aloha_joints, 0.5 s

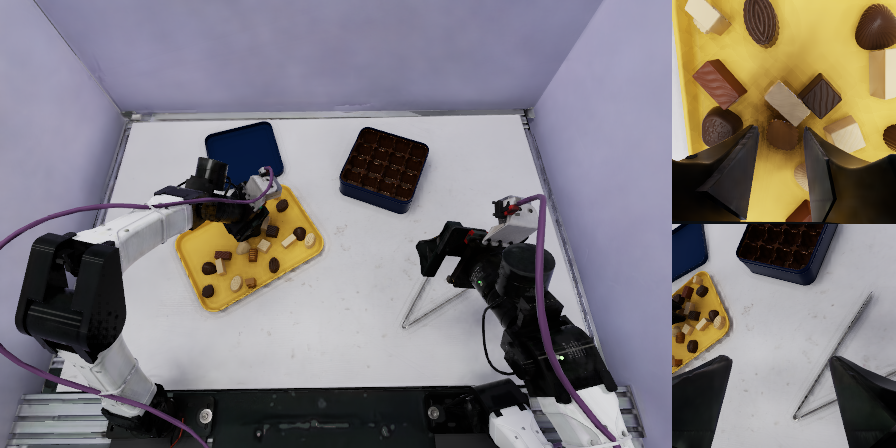R joints 12 42 42 -27 -1 24, 261 -229 216, 87 20 -46, 3 -93 -36, 86. L joints -14 113 72 -22 23 38, 406 158 23, 31 -48 -82, -84 -54 0, 38. Camera 25 -43 803, 44 1 -90, -1 -100 -1
[-0.245, 1.973, 1.252, -0.384, 0.399, 0.661, 0.44, 0.213, 0.734, 0.731, -0.475, -0.017, 0.415, 1.00]

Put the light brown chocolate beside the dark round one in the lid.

[-0.245, 1.973, 1.249, -0.382, 0.400, 0.658, 0.18, 0.213, 0.734, 0.731, -0.475, -0.017, 0.415, 1.00]
